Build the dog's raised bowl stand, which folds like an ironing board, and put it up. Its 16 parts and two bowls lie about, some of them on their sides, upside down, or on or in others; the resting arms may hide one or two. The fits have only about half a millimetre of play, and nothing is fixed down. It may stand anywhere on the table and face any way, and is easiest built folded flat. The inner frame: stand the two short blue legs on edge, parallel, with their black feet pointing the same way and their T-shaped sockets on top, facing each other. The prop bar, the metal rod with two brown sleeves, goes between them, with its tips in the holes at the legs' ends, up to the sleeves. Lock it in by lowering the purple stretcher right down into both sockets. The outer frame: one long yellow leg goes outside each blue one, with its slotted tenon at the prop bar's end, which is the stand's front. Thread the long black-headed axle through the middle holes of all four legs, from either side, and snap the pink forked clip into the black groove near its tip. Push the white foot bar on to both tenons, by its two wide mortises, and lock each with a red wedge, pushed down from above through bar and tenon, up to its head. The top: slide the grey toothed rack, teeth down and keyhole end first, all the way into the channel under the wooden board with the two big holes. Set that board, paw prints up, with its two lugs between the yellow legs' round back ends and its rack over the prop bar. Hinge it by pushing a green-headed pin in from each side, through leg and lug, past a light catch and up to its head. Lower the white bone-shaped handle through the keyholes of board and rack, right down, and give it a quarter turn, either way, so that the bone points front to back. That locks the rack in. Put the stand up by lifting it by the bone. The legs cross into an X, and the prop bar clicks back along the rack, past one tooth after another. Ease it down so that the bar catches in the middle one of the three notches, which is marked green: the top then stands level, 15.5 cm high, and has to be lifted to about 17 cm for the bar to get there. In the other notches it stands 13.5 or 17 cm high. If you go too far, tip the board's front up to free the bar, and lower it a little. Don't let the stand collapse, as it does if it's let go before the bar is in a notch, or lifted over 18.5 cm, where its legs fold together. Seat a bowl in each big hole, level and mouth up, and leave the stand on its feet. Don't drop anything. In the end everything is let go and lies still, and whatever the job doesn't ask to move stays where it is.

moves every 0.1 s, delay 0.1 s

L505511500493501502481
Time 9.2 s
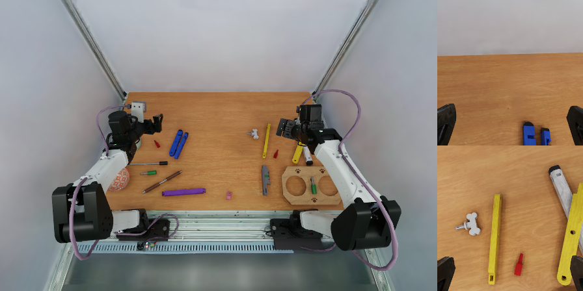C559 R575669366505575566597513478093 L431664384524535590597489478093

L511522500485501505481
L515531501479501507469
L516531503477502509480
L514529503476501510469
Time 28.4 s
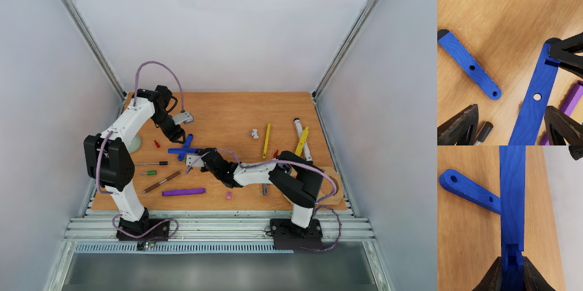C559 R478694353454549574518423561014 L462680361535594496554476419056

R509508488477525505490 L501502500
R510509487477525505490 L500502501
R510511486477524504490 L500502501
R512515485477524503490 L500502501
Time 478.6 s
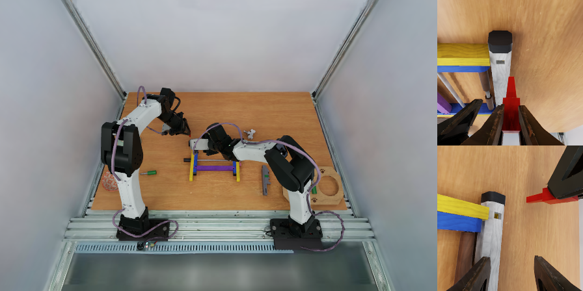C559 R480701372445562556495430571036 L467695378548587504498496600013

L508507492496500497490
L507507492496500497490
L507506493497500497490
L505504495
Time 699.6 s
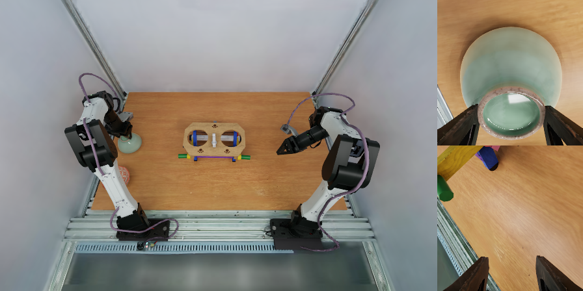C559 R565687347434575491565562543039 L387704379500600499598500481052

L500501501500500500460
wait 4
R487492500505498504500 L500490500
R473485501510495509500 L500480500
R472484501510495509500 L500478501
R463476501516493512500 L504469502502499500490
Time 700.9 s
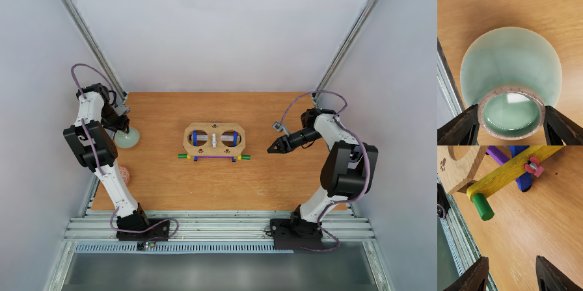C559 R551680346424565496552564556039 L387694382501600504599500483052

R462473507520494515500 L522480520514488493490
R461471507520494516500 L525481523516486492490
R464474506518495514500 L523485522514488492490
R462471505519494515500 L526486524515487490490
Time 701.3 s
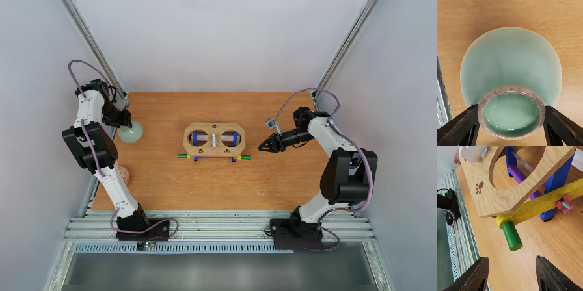C559 R539673347416554500539560570039 L394689387507599516600494495052

R461469505520495516500 L528486526517487489490
R465471505518495515500 L525488522515488490490
R463469504519494516500 L528484523516489488490
R461466506521494517500 L530481527518488486490
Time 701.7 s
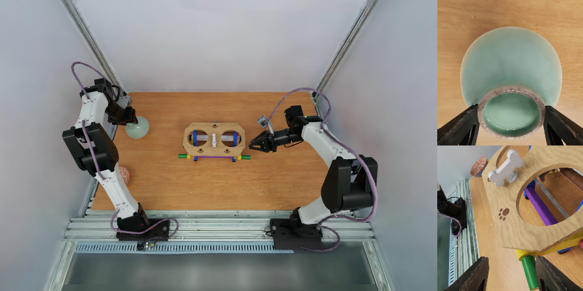C559 R529668347410544503529555579039 L400687391513596526599486504052

R466470505519495515500 L527483524517490487490
R463467504520494516500 L531481524517490486490
R462463506522494517500 L534478525518490484490
R466466505520494516500 L530479523517492486490
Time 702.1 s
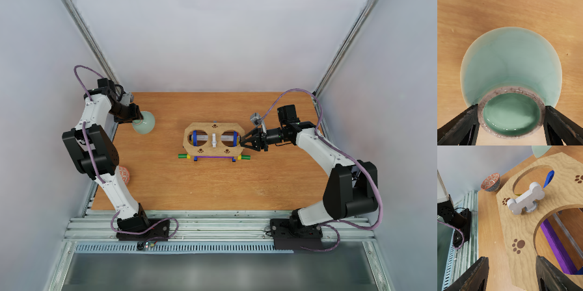C559 R520664347406534503521548585039 L406686394519591536596476511052

R463463504521494517500 L533476522518492483490
R462459505523494518500 L535473523518493482490
R467463503521495516500 L531475520517494483490
R464461502522495516500 L535471519517495482490
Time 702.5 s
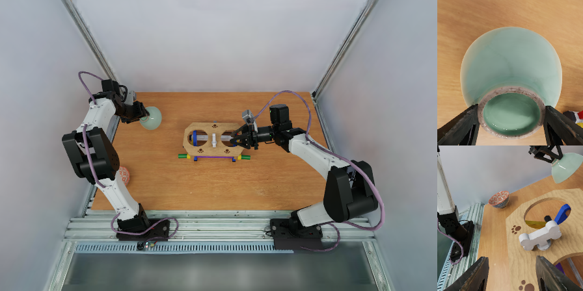C559 R508656348402520501508537593039 L416683397528583547590460516052

R463463504522495517500 L538469518518495480490
R467470504519496515500 L533471516516496482490
R478480504515498511500 L538466513516498479490
R490484504511501507500 L542462512517499476490
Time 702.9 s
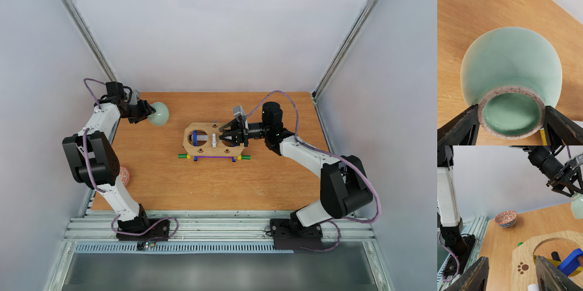C559 R499650348400508497499525597039 L424679398537575555583446517052

R496487503509502505500 L534467510515499481490
R497491503506502503500 L538465506515501479490
R497493502506502503500 L541461505516502477490
R497494502505502502500 L534466504514502480490
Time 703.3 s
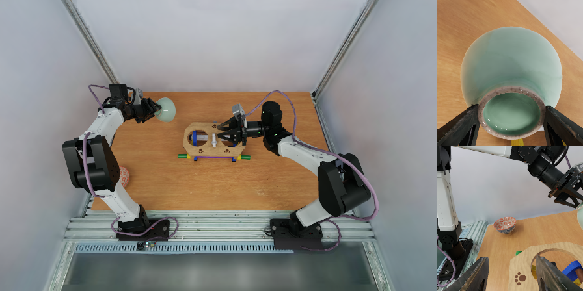C559 R499648349400506497498521598039 L433675398548563561571432516052

R497495502505502502500 L538463499513504479490
R497497502503502502500 L540459497514505477490
R498498501 L534463496513505480490
L537462490512507479490
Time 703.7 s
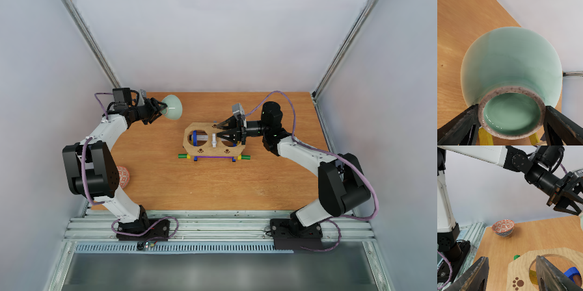C559 R498647349400504498499517598039 L443670395558551563558419513052

L539459487512509478490
L534464487511508480490
L536463482510510480490
L537462478510512479490
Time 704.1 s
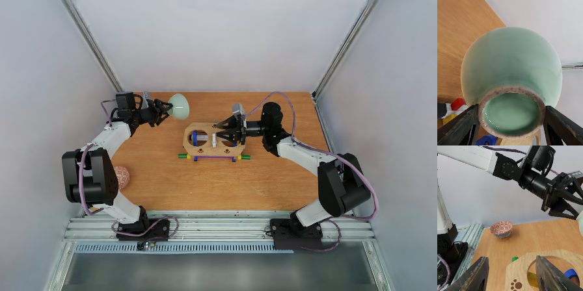C559 R498646349400504499500517599039 L451665390568539562543410509052

L533465479510511481490
L534466473509513481490
L533466470508514481490
L530468470508514483490
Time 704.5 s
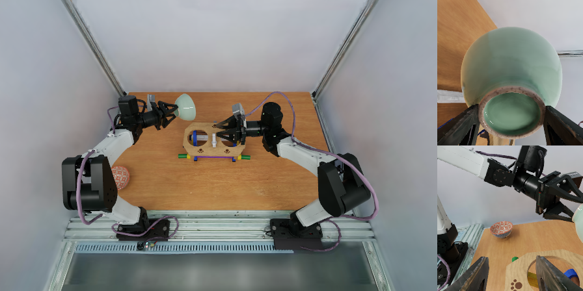C559 R498646349400504499500517599039 L459660383578526556528404506052

L530469465507515484490
L529470463507516485490
L527474462506516485490
L520478471506513489490
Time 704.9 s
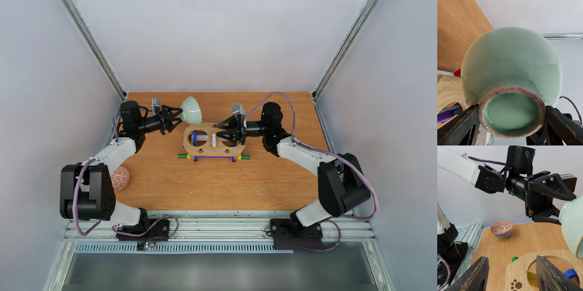C559 R498646349400504499500517599039 L467655373587515547515401504053

L516481475506511491490
L513484478506510493490
L513486477505509493490
L512488478505509494490
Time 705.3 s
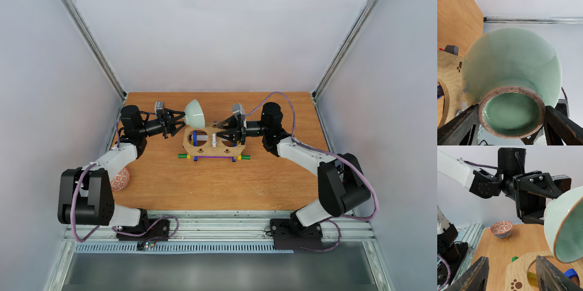C559 R498646349400504499500517599039 L470653367591508540508400504053

L511489481505508495490
L509490483505507496490
L508491485505506496490
L508492485505505497490
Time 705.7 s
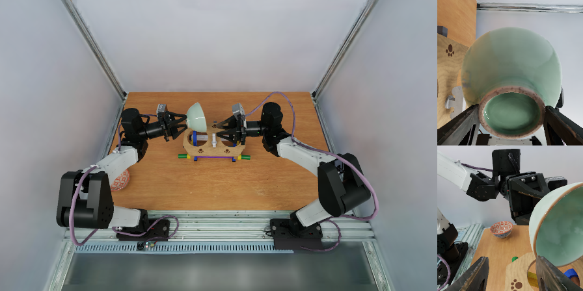C559 R498646349400504499500517599039 L472652363594505534504400504053

L507493486505505497490
L507493487505504497490
L505493490505504497490
L504495493504503498490
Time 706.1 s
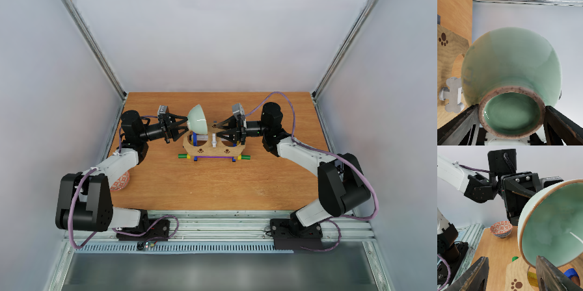C559 R498646349400504499500517598039 L474651360595503532502400504053

L504495495505502499490
L503496496505501499490
L503496497505501499490
L503496497505501499490
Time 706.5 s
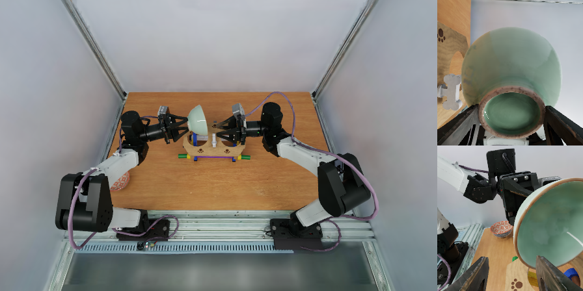C559 R498647349400504499500517598039 L474651360595503531502400504053

L503496497504501499490
L502496498504500499490
L501497499
L500498500
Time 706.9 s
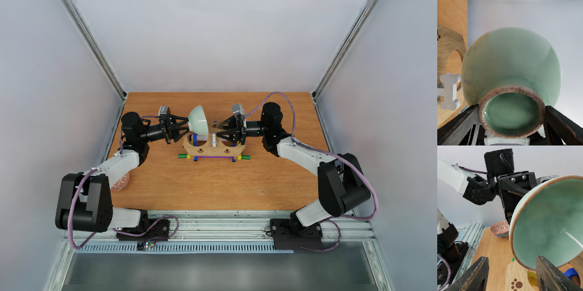C559 R498647349400504499500517598039 L475650359595501530501400501053

hold
hold
hold
hold
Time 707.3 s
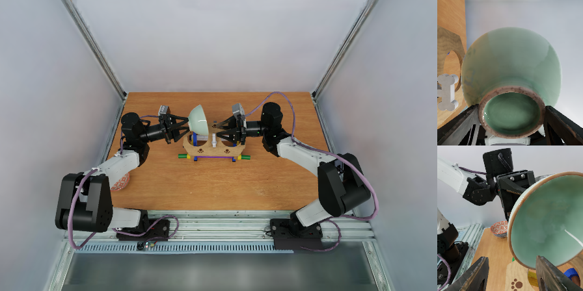C559 R498647349400504499500517598039 L475649359595500530500400499053

L499501501
L499501501
L499501501
L499502501
L499502501
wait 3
R491498500501498498500
R483497500502497497500
R481496500503497497500
R481492503504499499500
R484491504504501500500
